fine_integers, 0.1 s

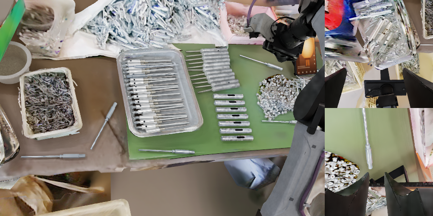R 503 -508 61, 29 -1 -96, 90 -34 27, 23. L 278 354 296, 46 -1 -89, -1 -100 0, 87. Camera -3 10 703, 45 -20 -87, -9 -98 18
50286,-50789,6058,24189,16909,3478,2301,27782,35411,29572,30500,-221,7358,8700

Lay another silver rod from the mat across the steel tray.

50161,-50528,3213,24461,17239,2973,2370,27791,35408,29595,30496,-225,7378,8700
